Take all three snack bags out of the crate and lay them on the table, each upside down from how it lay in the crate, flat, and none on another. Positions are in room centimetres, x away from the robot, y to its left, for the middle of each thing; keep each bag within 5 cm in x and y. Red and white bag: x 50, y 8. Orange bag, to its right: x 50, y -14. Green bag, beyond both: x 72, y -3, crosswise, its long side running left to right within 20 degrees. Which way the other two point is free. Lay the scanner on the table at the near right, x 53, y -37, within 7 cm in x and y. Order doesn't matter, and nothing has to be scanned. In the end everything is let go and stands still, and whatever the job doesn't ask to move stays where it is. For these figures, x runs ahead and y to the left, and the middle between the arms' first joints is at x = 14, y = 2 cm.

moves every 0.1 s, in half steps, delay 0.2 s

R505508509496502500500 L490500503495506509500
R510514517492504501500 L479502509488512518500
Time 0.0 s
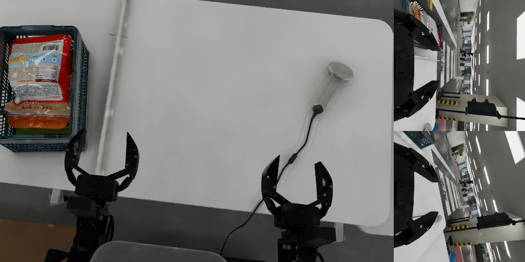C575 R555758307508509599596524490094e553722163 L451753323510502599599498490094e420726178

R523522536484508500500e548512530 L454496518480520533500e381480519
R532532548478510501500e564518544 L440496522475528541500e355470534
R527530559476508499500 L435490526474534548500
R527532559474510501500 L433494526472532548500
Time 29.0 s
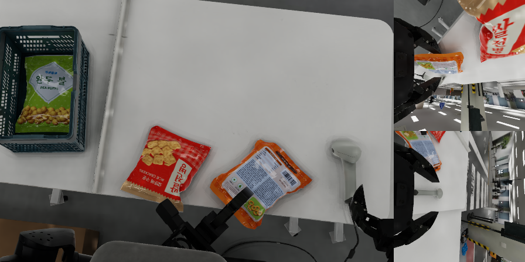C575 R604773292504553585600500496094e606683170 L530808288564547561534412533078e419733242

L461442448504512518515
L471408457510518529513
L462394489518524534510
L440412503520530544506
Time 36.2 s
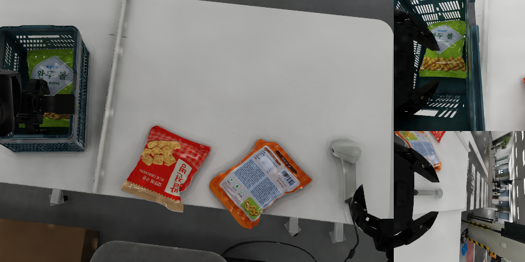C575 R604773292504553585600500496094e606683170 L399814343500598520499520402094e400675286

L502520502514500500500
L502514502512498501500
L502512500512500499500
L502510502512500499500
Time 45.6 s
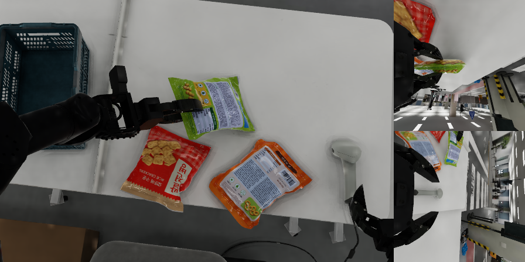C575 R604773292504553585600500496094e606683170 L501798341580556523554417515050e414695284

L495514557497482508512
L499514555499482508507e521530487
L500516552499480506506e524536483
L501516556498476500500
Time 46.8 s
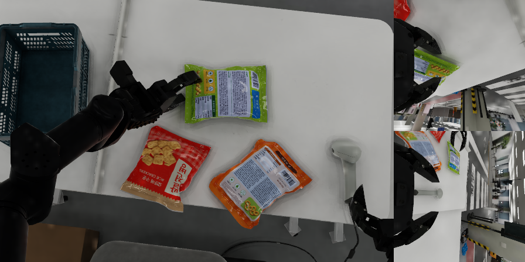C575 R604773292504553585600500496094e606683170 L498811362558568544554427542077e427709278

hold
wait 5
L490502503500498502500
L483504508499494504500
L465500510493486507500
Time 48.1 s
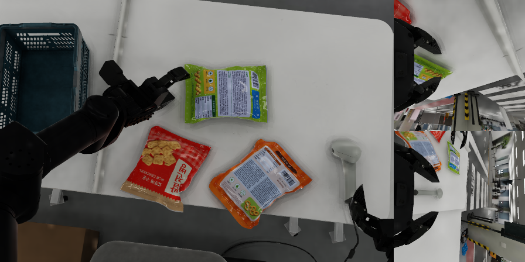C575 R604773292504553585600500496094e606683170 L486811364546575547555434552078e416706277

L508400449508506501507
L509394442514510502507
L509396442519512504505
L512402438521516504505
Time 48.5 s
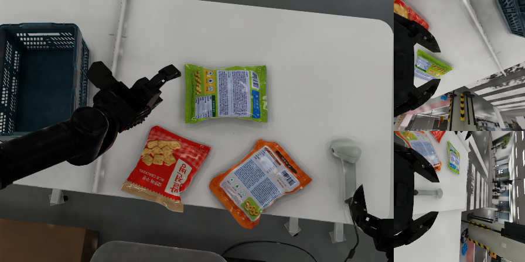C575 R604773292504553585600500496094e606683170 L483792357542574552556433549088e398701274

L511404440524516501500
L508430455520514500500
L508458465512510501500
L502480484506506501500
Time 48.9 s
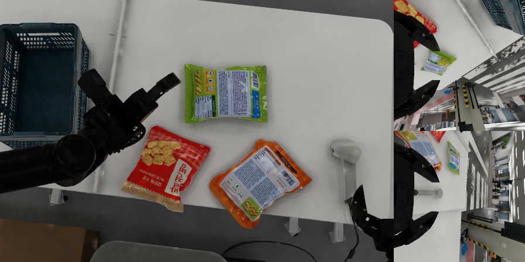C575 R604773292504553585600500496094e606683170 L484774347547566559561428532093e387695270

L503496492
hold
hold
hold
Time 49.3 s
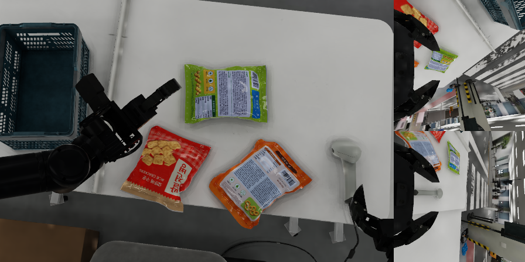C575 R604773292504553585600500496094e606683170 L484771345548564560562427529093e384694269

hold
hold
hold
hold
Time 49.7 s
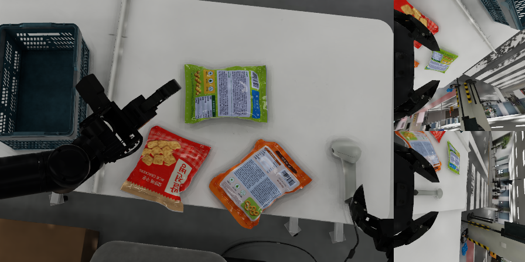C575 R604773292504553585600500496094e606683170 L484771345548565560562427529093e384694269

hold
hold
hold
hold
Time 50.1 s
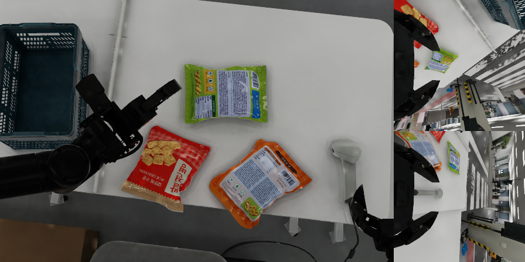C575 R604773292504553585600500496094e606683170 L485771345548565560562427529093e384694269

hold
hold
hold
hold
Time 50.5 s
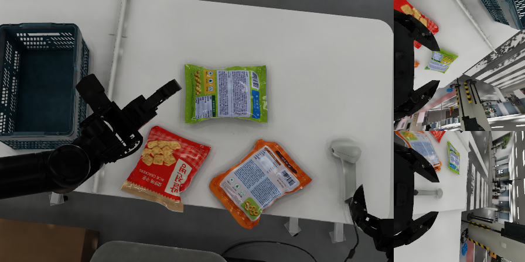C575 R604773292504553585600500496094e606683170 L485771345548565560562427529093e384694269

done
